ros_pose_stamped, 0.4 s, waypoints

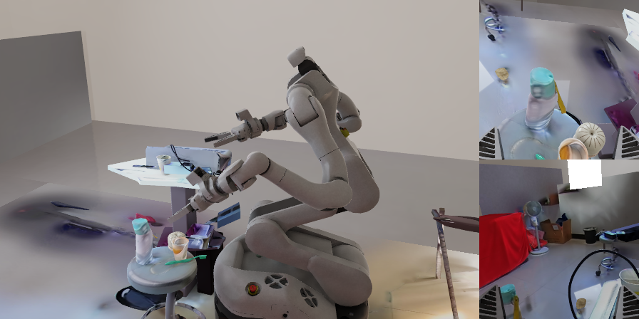R 372 -127 389, 84 50 -21, 48 -87 -12, 118. L 409 285 261, 69 -39 -61, -36 -92 18, 119. Base. Camera 26 1668 975, 12 -93 -34, -99 -12 0
right_pose: {position: {x: 0.3723, y: -0.1268, z: 0.3887}, orientation: {x: -0.761, y: -0.157, z: -0.596, w: 0.203}}
right_gripper: {position: 0.1185}
left_pose: {position: {x: 0.4095, y: 0.2854, z: 0.2608}, orientation: {x: 0.888, y: -0.129, z: 0.412, w: 0.160}}
left_gripper: {position: 0.1188}
base: {forward: 0.0000, left: 0.0000, turn_left: 0.000}

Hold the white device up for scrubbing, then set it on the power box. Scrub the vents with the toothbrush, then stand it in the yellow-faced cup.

right_pose: {position: {x: 0.4123, y: -0.0715, z: 0.3935}, orientation: {x: -0.730, y: -0.223, z: -0.588, w: 0.267}}
left_pose: {position: {x: 0.4399, y: 0.2817, z: 0.2355}, orientation: {x: 0.912, y: -0.169, z: 0.316, w: 0.199}}
base: {forward: -0.0001, left: -0.0002, turn_left: 0.000}
